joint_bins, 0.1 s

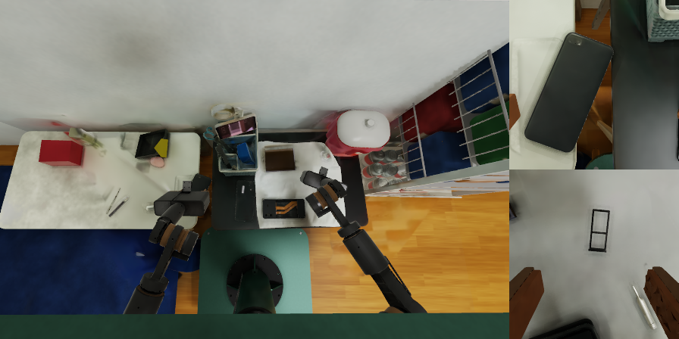R joints 124 -109 64 72 -28 -72 -126, 433 -246 101, 23 -8 -97, -37 -93 -1, 46. L joints -80 -115 129 -113 53 63 -23, 384 218 181, 42 0 -91, -1 -100 0, 72. Base. Head 0 78. Camera 305 -1 920, 21 0 -98, 0 -100 0

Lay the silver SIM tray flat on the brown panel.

134 127 132 118 130 131 135 140 128 128 128 128 128 128 128 255 128 128 128 128 128
